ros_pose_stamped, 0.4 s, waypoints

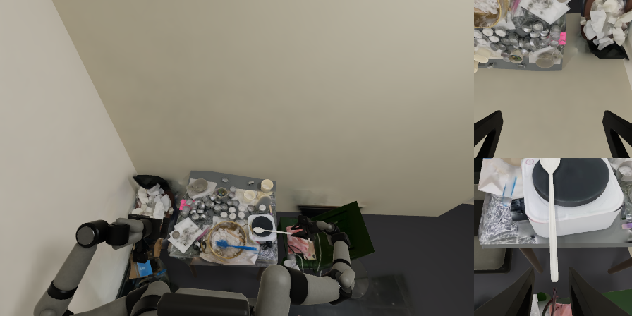R 420 -336 81, 0 79 -62, 100 -2 -3, 31. L 278 241 388, 57 -4 -82, 5 100 -2, 89. Camera -68 -53 1177, 65 2 -76, 6 -100 3
right_pose: {position: {x: 0.4196, y: -0.3361, z: 0.0806}, orientation: {x: -0.647, y: -0.625, z: -0.304, w: 0.314}}
right_gripper: {position: 0.0307}
left_pose: {position: {x: 0.2782, y: 0.2411, z: 0.3877}, orientation: {x: 0.019, y: 0.953, z: -0.015, w: 0.301}}
left_gripper: {position: 0.0892}

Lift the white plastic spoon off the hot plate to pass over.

right_pose: {position: {x: 0.4216, y: -0.3344, z: 0.0830}, orientation: {x: -0.640, y: -0.632, z: -0.309, w: 0.310}}
